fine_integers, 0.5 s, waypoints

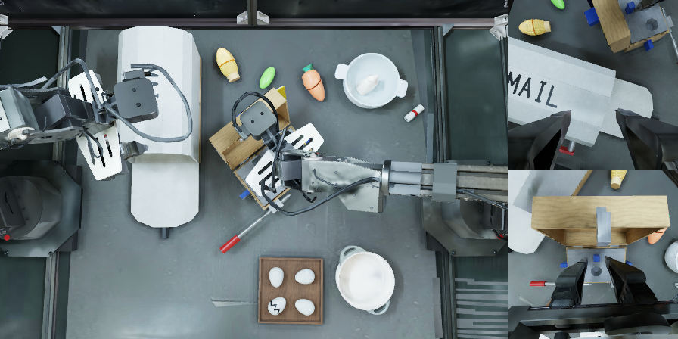R 105 -36 112, 29 25 -92, 64 -77 -1, 32. L 121 188 241, 10 -34 -93, -95 -31 1, 45. Camera -8 0 851, 11 -1 -99, 0 -100 1
10463,-3622,11166,-27737,-10043,-5467,3176,12134,18767,24125,23405,-16905,4274,4492

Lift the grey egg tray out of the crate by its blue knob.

10294,-3959,8140,-27839,-10010,-5395,3217,12148,18745,24138,23398,-16901,4293,4620
